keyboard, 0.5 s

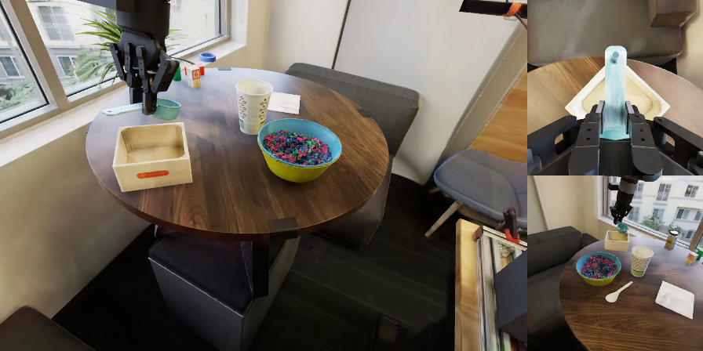R -188 228 437, -12 97 -23, -86 2 51, 21. Camera 378, 6 65 75, 100 -9 0

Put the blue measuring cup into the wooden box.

> a5 f4 s4 q1 x21
